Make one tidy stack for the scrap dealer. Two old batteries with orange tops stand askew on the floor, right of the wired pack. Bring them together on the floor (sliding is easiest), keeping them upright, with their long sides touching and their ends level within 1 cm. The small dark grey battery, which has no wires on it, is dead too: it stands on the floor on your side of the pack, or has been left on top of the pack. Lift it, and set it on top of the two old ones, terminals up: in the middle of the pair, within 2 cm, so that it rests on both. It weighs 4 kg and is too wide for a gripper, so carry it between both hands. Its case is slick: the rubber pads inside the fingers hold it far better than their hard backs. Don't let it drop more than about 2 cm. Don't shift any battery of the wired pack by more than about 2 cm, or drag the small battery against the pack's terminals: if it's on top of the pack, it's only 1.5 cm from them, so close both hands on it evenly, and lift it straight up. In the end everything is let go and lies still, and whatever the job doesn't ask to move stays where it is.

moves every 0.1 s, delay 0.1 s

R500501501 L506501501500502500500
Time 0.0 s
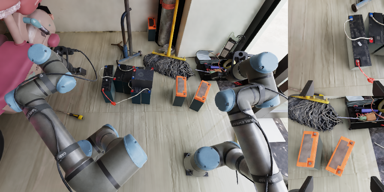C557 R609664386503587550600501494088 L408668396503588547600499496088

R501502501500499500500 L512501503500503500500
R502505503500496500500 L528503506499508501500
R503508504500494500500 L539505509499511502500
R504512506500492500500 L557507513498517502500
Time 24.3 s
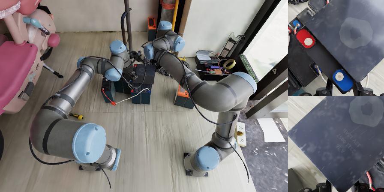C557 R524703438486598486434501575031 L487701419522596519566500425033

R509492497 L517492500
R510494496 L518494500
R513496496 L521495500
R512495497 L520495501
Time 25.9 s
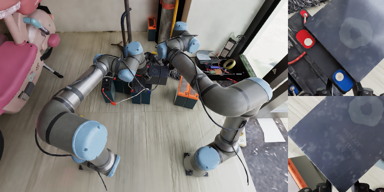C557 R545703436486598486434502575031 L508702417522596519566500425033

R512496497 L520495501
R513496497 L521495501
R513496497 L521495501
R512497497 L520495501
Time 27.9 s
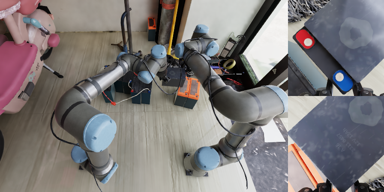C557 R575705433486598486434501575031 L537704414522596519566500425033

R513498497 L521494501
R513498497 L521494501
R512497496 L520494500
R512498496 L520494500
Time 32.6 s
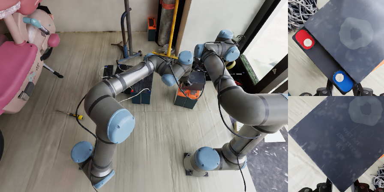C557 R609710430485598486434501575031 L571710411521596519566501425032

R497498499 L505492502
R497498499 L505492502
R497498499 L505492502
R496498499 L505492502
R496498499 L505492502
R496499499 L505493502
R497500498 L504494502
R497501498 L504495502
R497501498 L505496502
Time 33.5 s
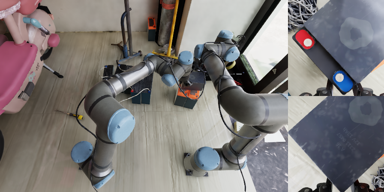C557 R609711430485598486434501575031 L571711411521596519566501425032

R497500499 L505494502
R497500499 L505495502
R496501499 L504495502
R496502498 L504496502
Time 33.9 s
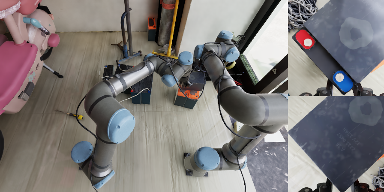C557 R609711430485598486434501575030 L571711411521596519566501425032

R497502498 L504496502
R496500499 L505495502
R496500499 L505495502
R496500499 L504496502
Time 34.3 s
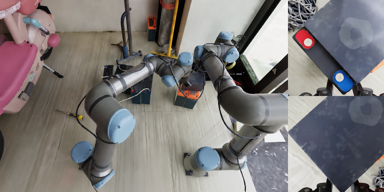C557 R609712430485598486434501575030 L571712411521596519566501425032

R497501499 L504496502
R497501499 L504496502
R497501499 L504495502
R496501499 L505495502
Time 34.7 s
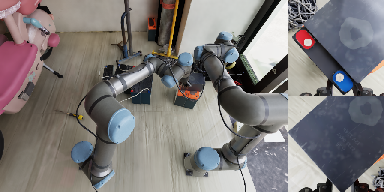C557 R609713430485598486434501575030 L571713411521596519566501425032

R496501499 L505495502
R496502499 L505496502
R496502499 L504496502
R496501498 L504496502
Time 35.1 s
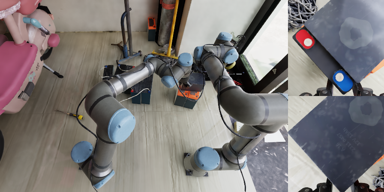C557 R609714430486598487434501575030 L572713411521596520566501425032

R500500500500500500490 L500500500500500500490
R500500500
R501500501 L499500500
R500500501500500500471 L499499499500500500470
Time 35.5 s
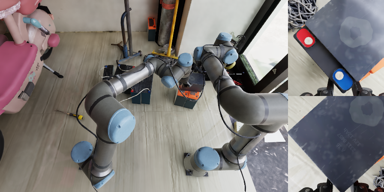C557 R609714430486598486434501575029 L571713411521596520566501425031

R501500501500500500471 L498499499500500500470
R502500500500500500474 L499499499500500500471
R502500500500500501475 L500498500500500499473
R503499500500500501476 L499498500500500499474
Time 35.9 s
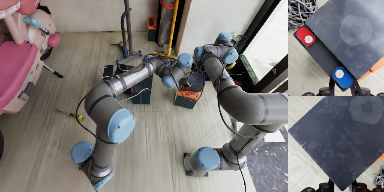C557 R610714430486598487434501575024 L571714410521596520566501425026

R502499500500500500477 L499498499500500499474
R501500500500500500480 L498497499500500500475
R500500500500500500482 L498497499501500500477
R500500501500500500484 L498497499501500500478
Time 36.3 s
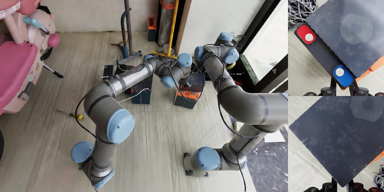C557 R611714431486598487434501575017 L571713410522596519566500425022

R501501501499500500484 L498497499501500500480
R502501501499500500485 L499497499500500500483
R501501500500500501536 L500497499500500500531
R501500499500500501538 L500498500500500499533
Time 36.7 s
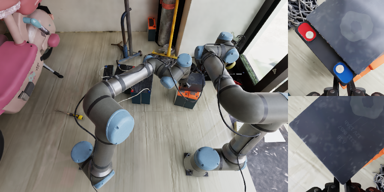C557 R611714431486598487434501575010 L570713410521596520566501425015

R500500499500500501539 L501498500500500499535
R501499499500500500528 L500499500500500499524
R501500499500500500516 L500498500500500500512
hold
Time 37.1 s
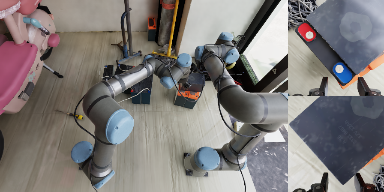C557 R611714431485598487434500575046 L570713409522596520566500425049

hold
hold
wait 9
R501494501 L498495499
R503489502 L497490499
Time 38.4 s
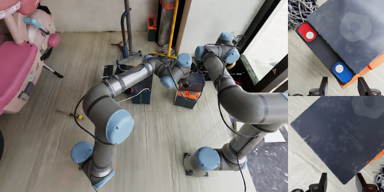C557 R612714431485598487434500575048 L570712409522596520566501425049

R505475504 L495478497
R505467504499500501500 L495469497
R502456503 L497459498
R499452502498500503500 L500455500501501499500
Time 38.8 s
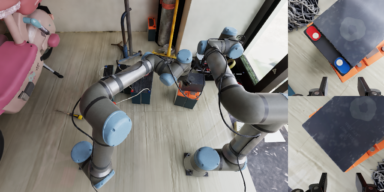C557 R613705432485598486434501575048 L568704408522596520566501425049

R497456501498500503500 L502458500
R497463501498500503500 L502465499
R498477501 L501478500
R499485501 L501485500
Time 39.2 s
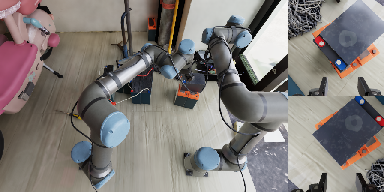C557 R612689432482597484434500575048 L569690408523595520565501424049

R500494501 L501494500
R500498501 L501498500
hold
L500502500
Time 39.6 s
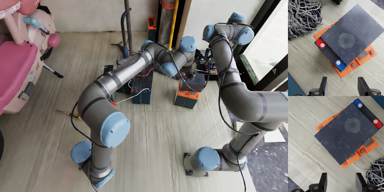C557 R612687432482597484434500575048 L569687409523595521565501424049

L500502500
L500502500
hold
hold
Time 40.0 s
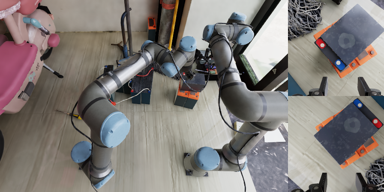C557 R612687432481597483434500575048 L569687409523595521565501424049

hold
hold
hold
hold
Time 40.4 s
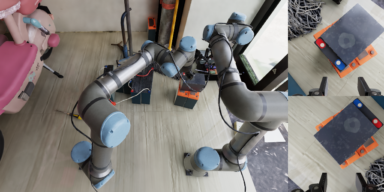C557 R612687432481597483434500575048 L569687409523595520565501424049

hold
hold
hold
hold
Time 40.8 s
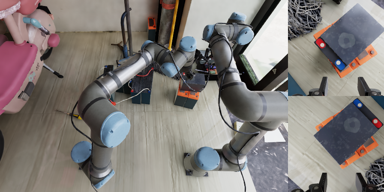C557 R612687432481597483434500575048 L569687409523595520565501424049

done
